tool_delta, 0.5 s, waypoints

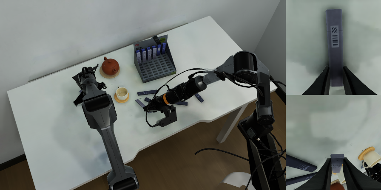R 32 1069 613, -57 81 14, -73 -42 -54, 17. L -245 1110 684, -11 98 13, 75 -1 66, 17. Camera 1123, 0 84 54, 100 0 0

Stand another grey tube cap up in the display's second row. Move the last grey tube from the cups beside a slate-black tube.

R456510479479497548485 L500500500500500500492
